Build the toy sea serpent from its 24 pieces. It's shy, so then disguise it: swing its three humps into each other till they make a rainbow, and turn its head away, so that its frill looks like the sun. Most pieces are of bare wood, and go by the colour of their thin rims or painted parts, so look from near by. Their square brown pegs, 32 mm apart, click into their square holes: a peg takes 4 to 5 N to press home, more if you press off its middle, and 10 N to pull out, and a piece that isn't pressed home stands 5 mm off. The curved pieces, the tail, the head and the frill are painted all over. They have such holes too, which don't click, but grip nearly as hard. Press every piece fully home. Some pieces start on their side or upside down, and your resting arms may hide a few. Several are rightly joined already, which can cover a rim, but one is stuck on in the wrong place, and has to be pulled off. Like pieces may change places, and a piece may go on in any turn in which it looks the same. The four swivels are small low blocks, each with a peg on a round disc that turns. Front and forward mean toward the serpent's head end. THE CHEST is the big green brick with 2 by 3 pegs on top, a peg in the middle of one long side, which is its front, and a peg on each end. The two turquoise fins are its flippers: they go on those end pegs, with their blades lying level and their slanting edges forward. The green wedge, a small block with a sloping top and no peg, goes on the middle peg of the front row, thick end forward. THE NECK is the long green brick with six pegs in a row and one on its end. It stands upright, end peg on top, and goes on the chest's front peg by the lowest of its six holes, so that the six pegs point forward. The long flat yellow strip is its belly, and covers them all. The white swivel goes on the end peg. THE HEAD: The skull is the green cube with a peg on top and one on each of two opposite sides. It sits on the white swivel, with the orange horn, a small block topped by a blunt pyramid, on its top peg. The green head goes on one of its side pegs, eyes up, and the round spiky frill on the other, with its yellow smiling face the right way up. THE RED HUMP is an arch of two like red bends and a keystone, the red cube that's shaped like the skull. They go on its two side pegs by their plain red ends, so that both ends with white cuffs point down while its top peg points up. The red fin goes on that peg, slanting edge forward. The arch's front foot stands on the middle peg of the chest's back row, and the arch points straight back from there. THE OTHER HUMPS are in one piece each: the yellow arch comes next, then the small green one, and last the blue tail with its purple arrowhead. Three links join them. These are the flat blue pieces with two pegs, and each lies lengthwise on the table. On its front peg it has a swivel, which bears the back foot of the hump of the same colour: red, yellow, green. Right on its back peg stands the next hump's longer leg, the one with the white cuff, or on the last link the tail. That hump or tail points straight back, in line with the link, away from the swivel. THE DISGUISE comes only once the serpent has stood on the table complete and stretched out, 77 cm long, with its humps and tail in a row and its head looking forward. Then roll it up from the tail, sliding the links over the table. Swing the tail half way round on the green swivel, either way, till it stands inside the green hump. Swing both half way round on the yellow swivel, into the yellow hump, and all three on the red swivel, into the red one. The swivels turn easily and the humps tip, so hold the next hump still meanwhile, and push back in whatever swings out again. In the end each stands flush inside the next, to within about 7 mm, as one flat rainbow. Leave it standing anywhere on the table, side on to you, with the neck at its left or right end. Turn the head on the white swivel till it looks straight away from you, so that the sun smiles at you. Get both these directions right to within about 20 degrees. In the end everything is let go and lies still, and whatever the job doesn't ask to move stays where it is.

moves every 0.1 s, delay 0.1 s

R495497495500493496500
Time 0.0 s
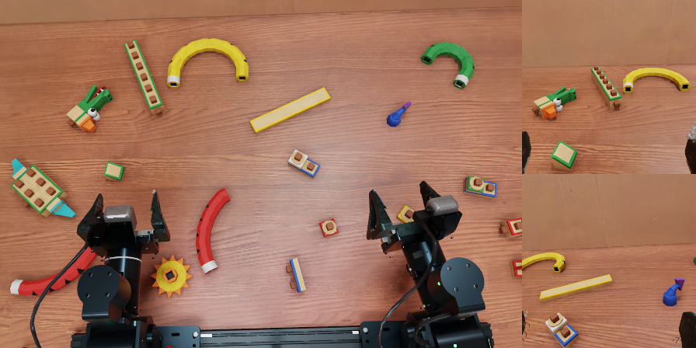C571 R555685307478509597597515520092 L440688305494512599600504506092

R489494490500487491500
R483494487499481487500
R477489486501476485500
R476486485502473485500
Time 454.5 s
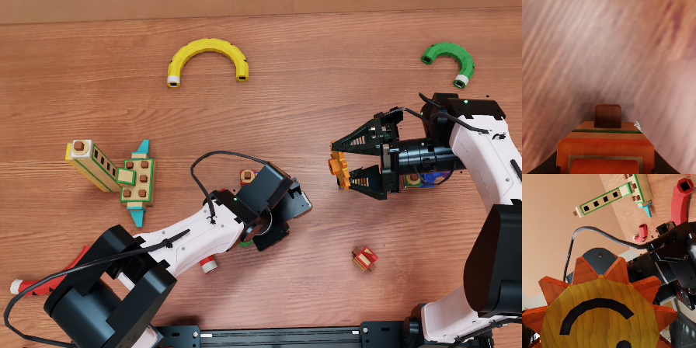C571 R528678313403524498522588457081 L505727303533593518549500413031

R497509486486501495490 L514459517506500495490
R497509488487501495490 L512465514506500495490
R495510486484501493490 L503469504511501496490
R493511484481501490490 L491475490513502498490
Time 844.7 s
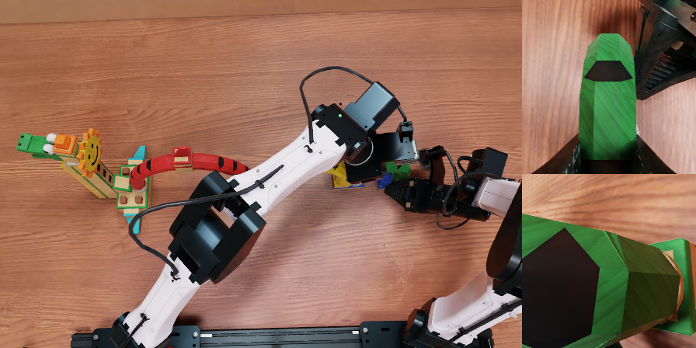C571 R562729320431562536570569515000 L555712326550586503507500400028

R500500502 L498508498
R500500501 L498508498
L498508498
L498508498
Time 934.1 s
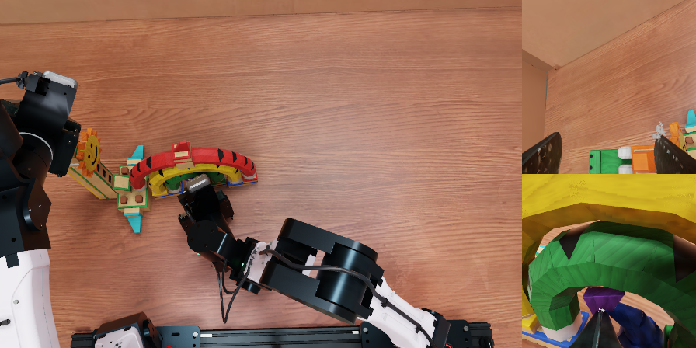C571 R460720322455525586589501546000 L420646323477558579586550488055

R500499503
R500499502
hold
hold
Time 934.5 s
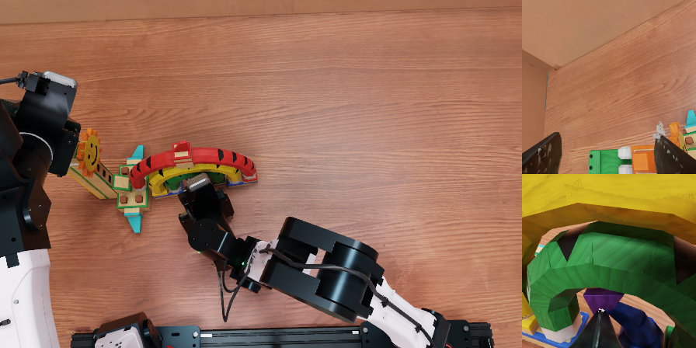C571 R460720322455525586589502547000 L420646323477558579586550488055

hold
R507495492
R513491483500499500500
R515491476
R514487473
R490474476502497505500
R473465480503495507500
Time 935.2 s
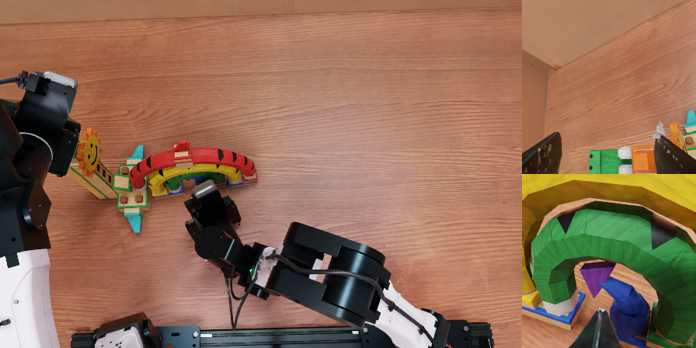C571 R463720318454526585588500548000 L420646323477558579586550488055

R466466482503493506500
R466467483503493505500
R476475485502494504500
R481485490502494502500
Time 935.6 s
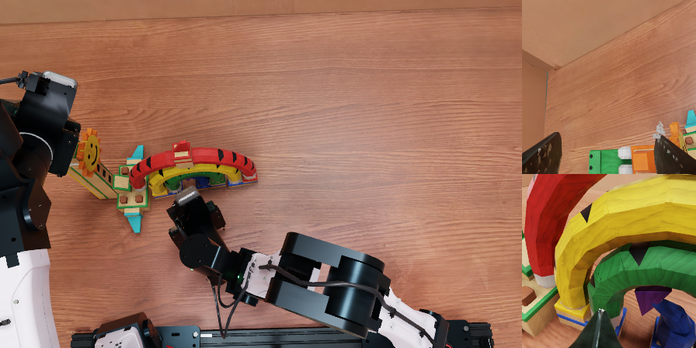C571 R454715313448524582585503553000 L420646323477558579586550488055

R484491494502495500500
R484497495501495498500
R487504496501496497500
R489507496500496497500
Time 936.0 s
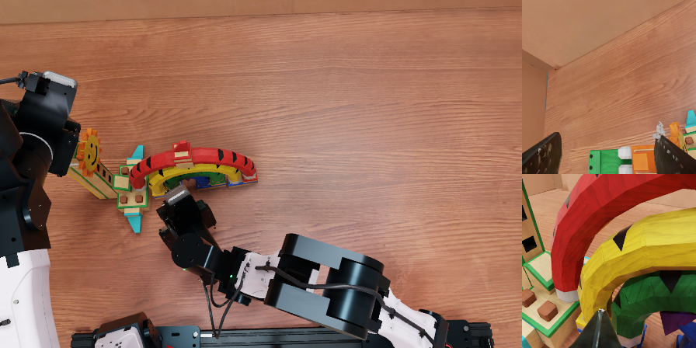C571 R450712314446522581583504555000 L420646323477558579586550488055

R490509496500496496500
R489507496500496496500
R488505497501496497500
R489506497501496497500
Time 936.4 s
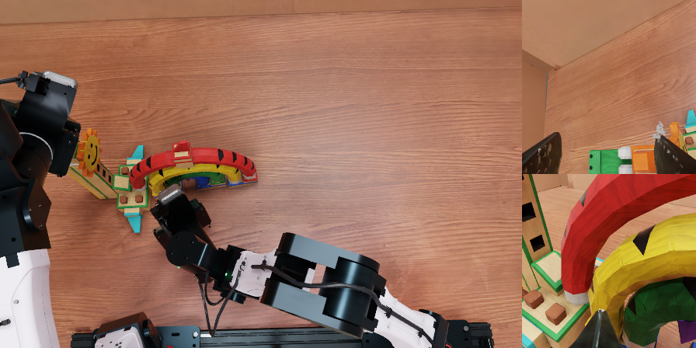C571 R447713314444523579582503557000 L420646323477558579586550488055

R493507496501497497500
R496507496501497497500
R497506496500498497500
R497505496500498497500
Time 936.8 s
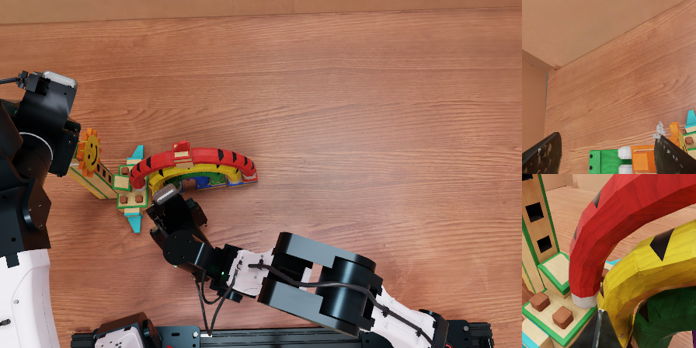C571 R446714314442523578581503559000 L420646323477558579586550488055

R498505497
R498504497
R498504497
R498503497
R498503497
R499504497
R499503497
R499504497
R499503497
R499503497
R499504497
R498504502499499498500
R498504505497498498500
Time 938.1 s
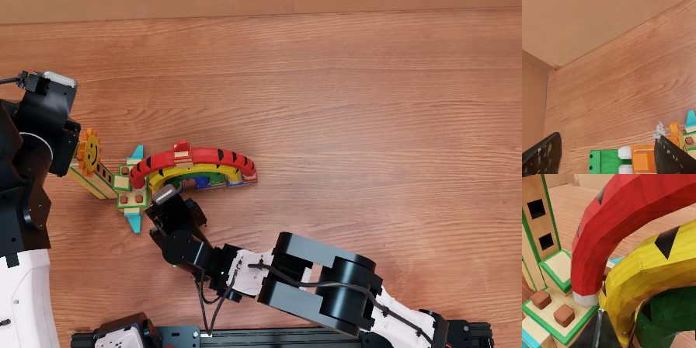C571 R445714314442524578580502559000 L420646323477558579586550488055

R498503505498498499500
R499501506498499500500
R498500506
R498500506498499500500
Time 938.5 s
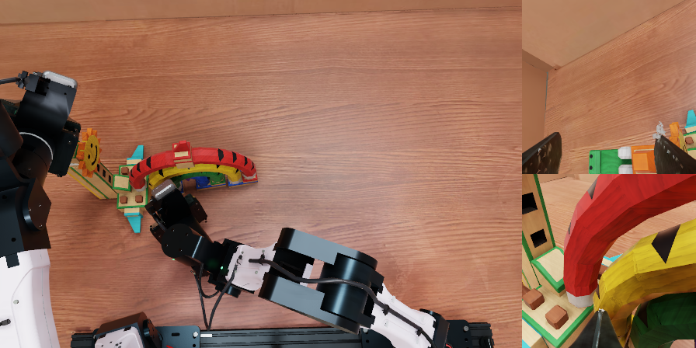C571 R445715316442527577580501560000 L420646323477558579586550488055

R499500506
R499501505
R500500505
R500500506498500500500
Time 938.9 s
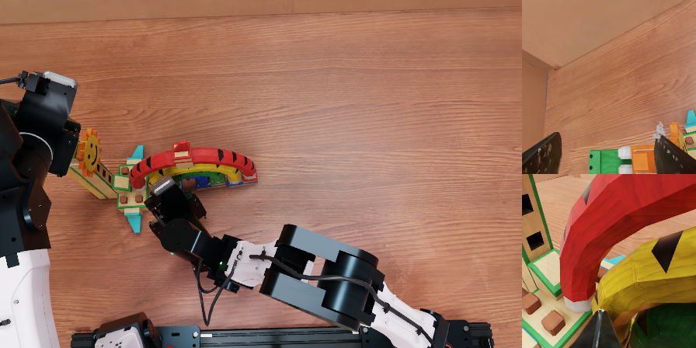C571 R445715317441528576579502561000 L420646323477558579586550488055

R500501504
R501500503
R501499503
R501499503
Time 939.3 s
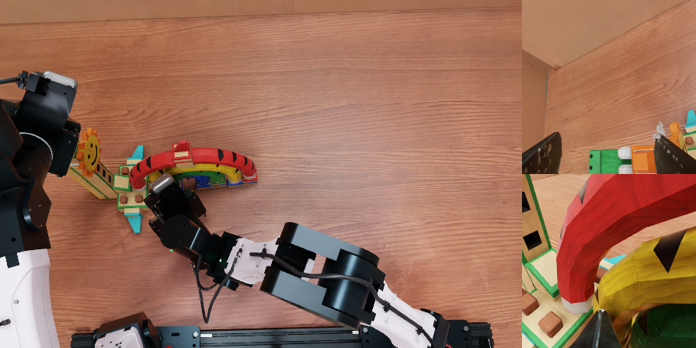C571 R444715318441529575579502562000 L420646323477558579586550488055

R501499503
R501499503
R501499502
R501499502
R501499502
R501499502
R501499501
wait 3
R511497490 L497505498498498494460
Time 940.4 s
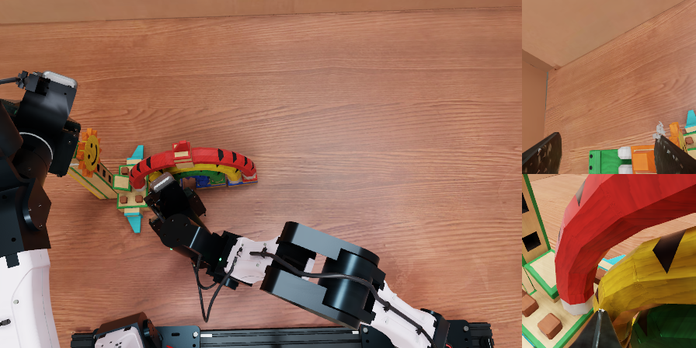C571 R444715318441529575579502561000 L420646323477558579586550488055

R520495478500501499500 L493510496497495489460
R526494472 L492512496497494487466
R532491473502499493500 L494510497498494483484
R536489475504497489500 L495510496498493481500
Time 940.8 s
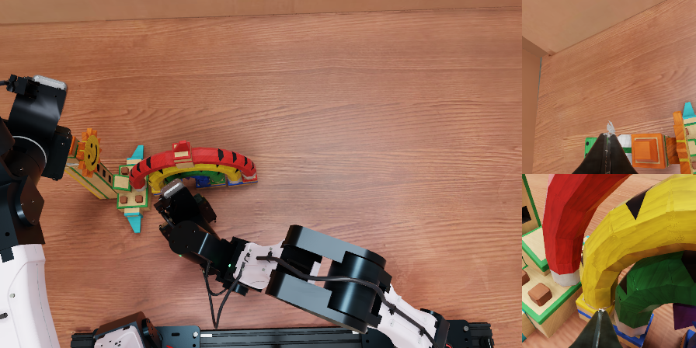C571 R451718314443533575580500560000 L417650321477563574590544491001

R533492481504497488500 L497506497499495483500
R536498485505496484500 L497504497500494482500
R540503487506495480500 L495505496500493479500
R531502489506495484500 L497502498501495483500
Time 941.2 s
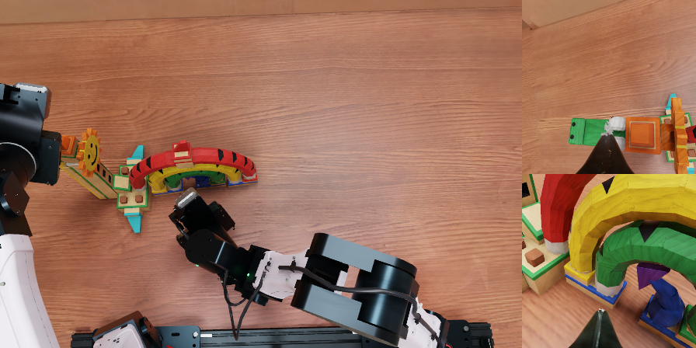C571 R461717310445539574577490562000 L414655319482570569596528497000

R532501491506494483500 L498504499501495482500
R539503492506494479500 L497506497500494481500
R533502493505495483500 L498503498500495484500
R533500492506494483500 L497505498500495483500
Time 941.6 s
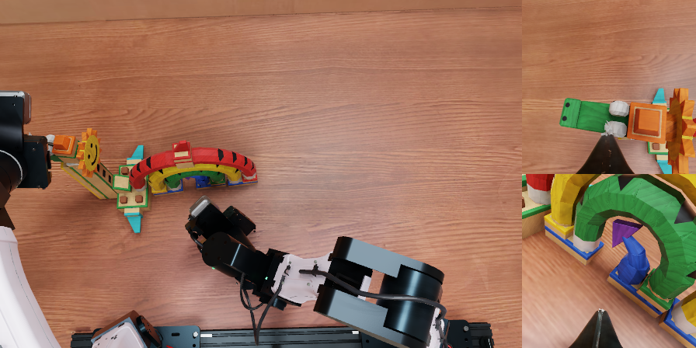C571 R472719308451547574570471565000 L410660316489575565599510506000

R538504491506493480500 L496505497500494481500
R533504492505495483500 L497503499501495485500
R513498497504496491500 L497505499500495483500
R497495500503497497500 L496507497499494480500
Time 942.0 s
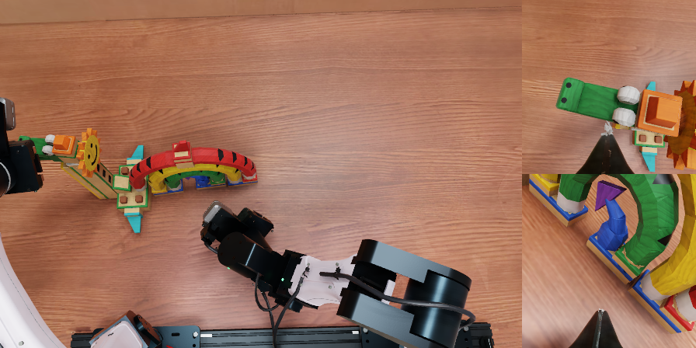C571 R480721307455551573563459567000 L408663314496578562599495512000

R497495500503498499500 L492513495498492477500
R497494500502498499500 L491514496498491476500
R498496499 L498515501500494481500
R498496499 L504514506501497487500
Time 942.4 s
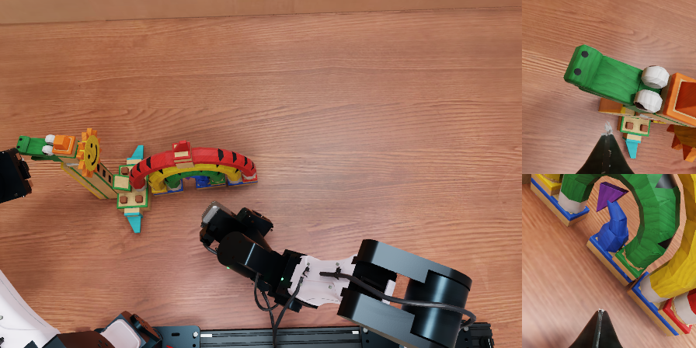C571 R479720307455551573562458567000 L404669311506582557595478523000

R498496499 L508514508501499490500
R498496499 L509518506499499491500
R499496499 L508518505499499492500
R499496499 L508516504499499493500
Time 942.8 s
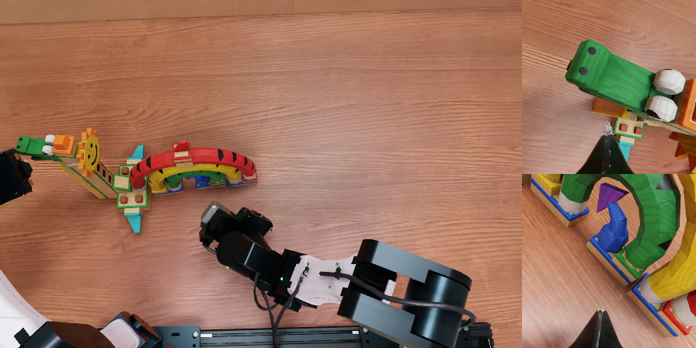C571 R479720307455551573561458567000 L404674312509582557592471526000

R499497499 L508514504499500493500
R499497499 L509513505499500493500
R499496499 L508512505499501494500
R499497499 L508507504500501495500
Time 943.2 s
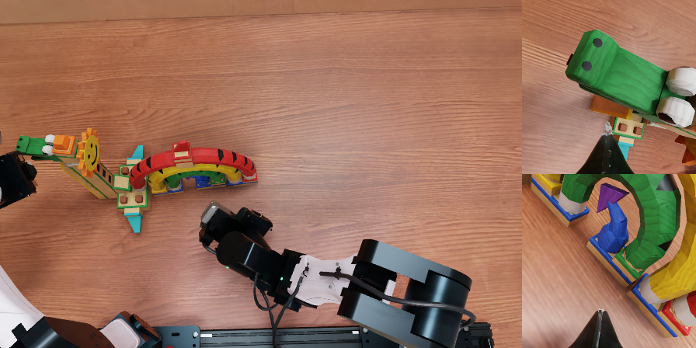C571 R479720307455551573561458567000 L404676312511582556591470527000

R499497499 L508502503501501496500
R499497499 L508501503502501497500
R499497499 L507501504502501497500
R499497499 L508501503501501496500
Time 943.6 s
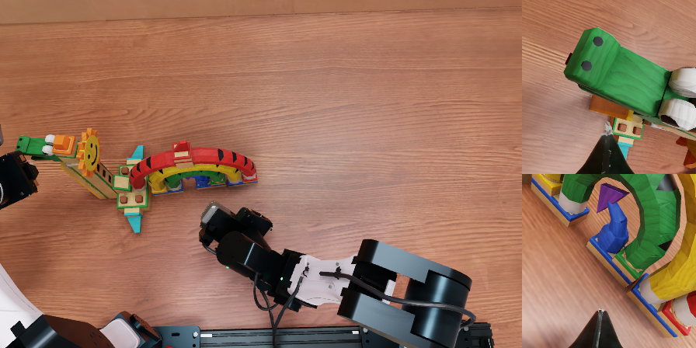C571 R479720307455551573561457567000 L404677313511582556591469527000

R499497499 L508501503501501496500
R499497499 L508501503501501497500
R499497499 L508501503501501497500
R499497499 L508501503501501497500
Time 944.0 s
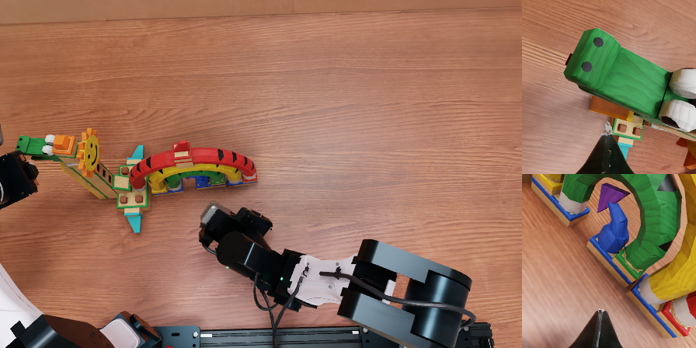C571 R479720307455551573560457567000 L404677313511582556591469527000

R499497499 L507501502501501497500
R499497499 L507501502501501497500
R499497499 L506501502501501497500
R499497499 L506501502501501497500
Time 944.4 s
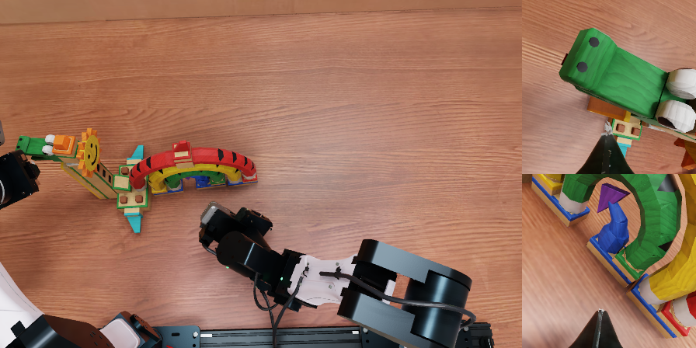C571 R479720307455551573560457567000 L404677313512582556591468527000

R499497499 L506501501
R499498499 L505501501
L505501501
L505501501
L505501501
L505501501
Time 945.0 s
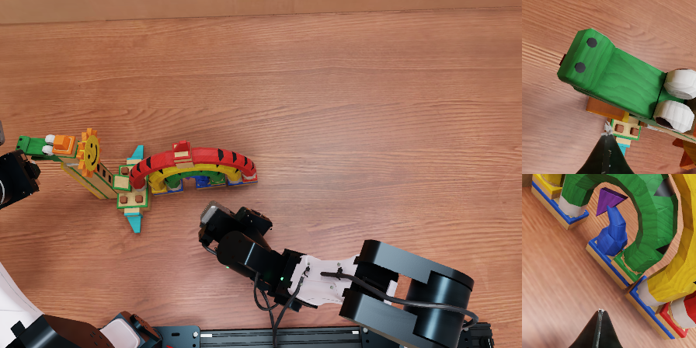C571 R479719307455550574561457567000 L405677313512582556591468527000

L504501501
L503501501
L502500501
hold
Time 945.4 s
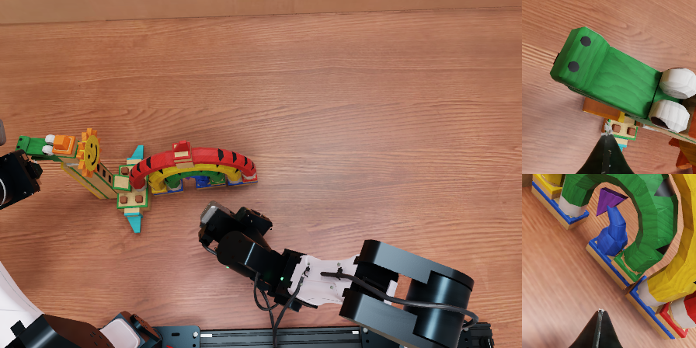C571 R479719307455551574561457567000 L405677313514581557590466526000

hold
L500500500
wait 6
L500504504
L500508509499499499500
L499505512500499500500
L498503511
L494496514501500498500
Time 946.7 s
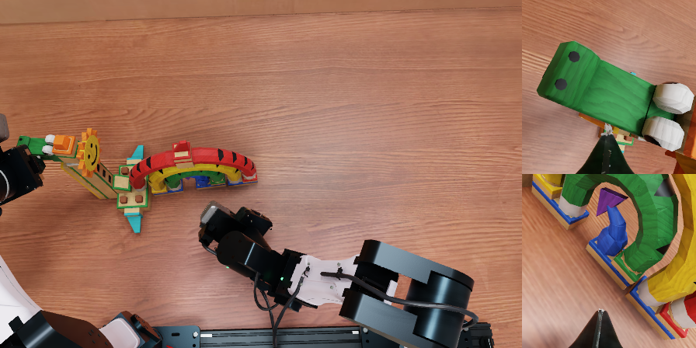C571 R479719307455551574561457567000 L406677316515581557590465525000

L490489520502501497500
L490487523503502494500
L495488522503503492500
L499491521502504491500
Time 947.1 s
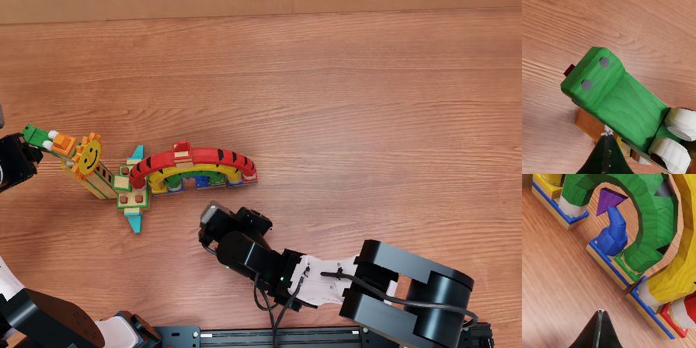C571 R479719307455551574561457567000 L404677321520580557589461525000

L501492521502504490500
L504493521502504490500
L508493521503505490500
L510493520502505490500
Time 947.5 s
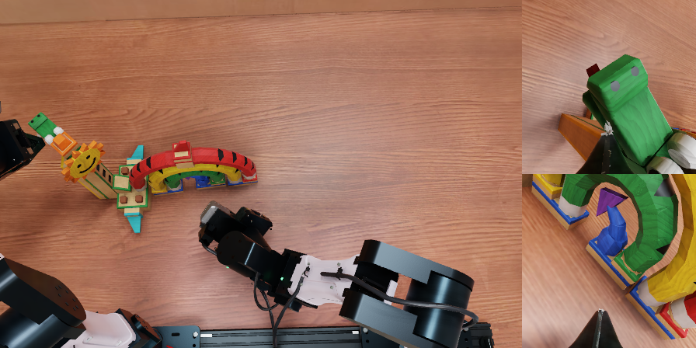C571 R479719307455551574561457567000 L405677326531578555584451522000

L511494518502504489500
L507494513502503493500
L507494510502502493500
L507494509502502494500
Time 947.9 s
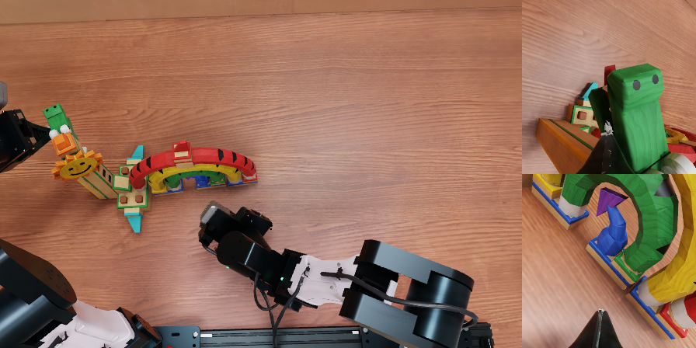C571 R479719307455551574561457567000 L408678330541574553579442519000

L508495509502502494500
L508495509501502494500
L506497505501502496500
L505498503501501497500
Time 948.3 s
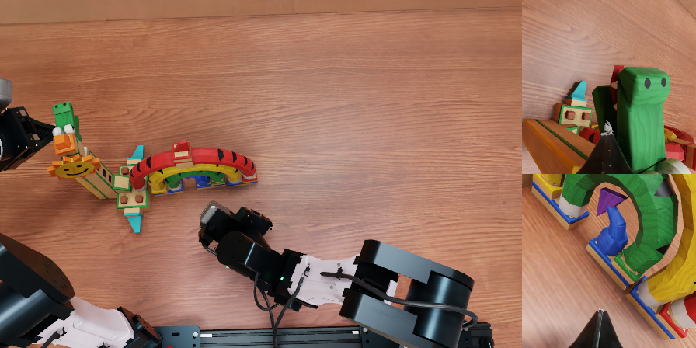C571 R479719307455551574561457567000 L410678331546572552576438519000

L504499501500501498500
L504499500
L503499500
L503499501
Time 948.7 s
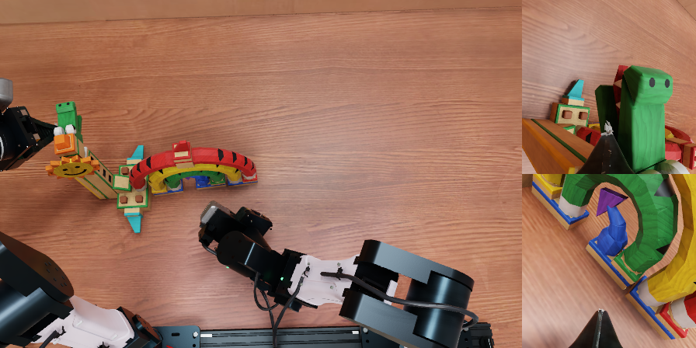C571 R479719307455551574561457567000 L411678331547572552575437519000

L503499501
L503499501
L503499501
L503499501
L502499501
hold
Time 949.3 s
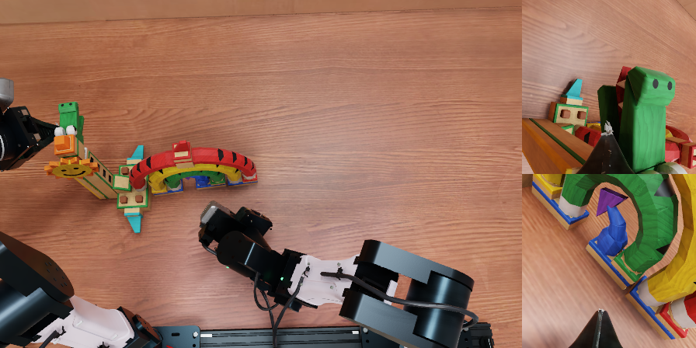C571 R479719307455551574561457567000 L411678331548571551575437518000

hold
hold
hold
hold
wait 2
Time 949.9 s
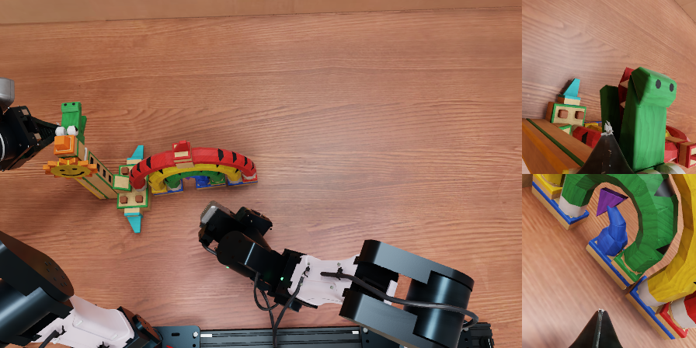C571 R479719307455551574561457567000 L412678331549571551574436518000

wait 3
L488488494501499501500
L477478486502499502500
L482473480505498505500
L490474477508498507500
L505473472508498508500
